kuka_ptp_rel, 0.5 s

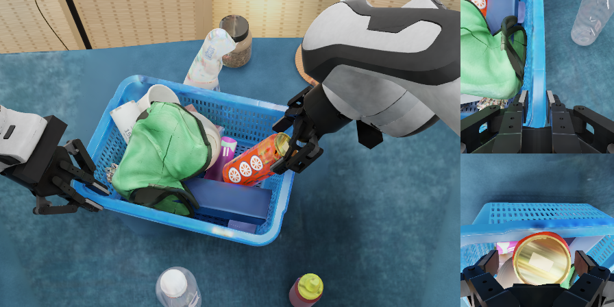R joints -1 24 10 -116 40 128 34, 556 -57 120, -13 55 -82, -97 10 22, 85. L joints -6 16 20 -129 -42 117 102, 469 246 111, -15 -57 -81, -97 26 0, 20. Camera 206 21 784, 46 0 -89, 1 -100 0

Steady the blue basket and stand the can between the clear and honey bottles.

R: PTP_REL {A1 -0.01, A2 0.08, A3 -0.03, A4 0.14, A5 -0.18, A6 -0.23, A7 -0.14}
R: GRIP(81.0)
L: PTP_REL {A1 0.09, A2 0.00, A3 -0.08, A4 0.00, A5 0.00, A6 0.00, A7 0.11}
L: GRIP(0.1)
